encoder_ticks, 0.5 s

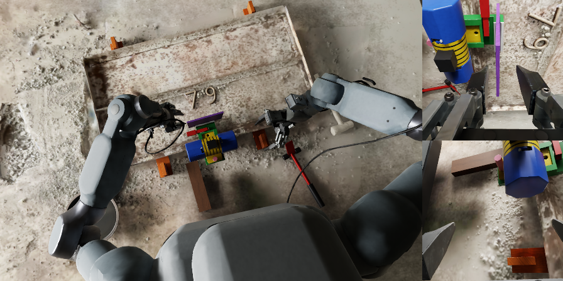R joints -7 27 -68 91 36 -3 -52, 296 -166 199, -21 63 -75, 97 5 -23, 101. L joints 43 -55 0 -106 -151 -39 -83, 402 83 263, 7 -41 -91, 100 7 4, 30. Camera 140 43 1331, 16 -3 -99, -21 -98 0
1973,2360,1273,3088,2462,2018,1456,101,2538,1417,2053,846,328,1601,1103,30

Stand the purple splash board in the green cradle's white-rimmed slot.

done
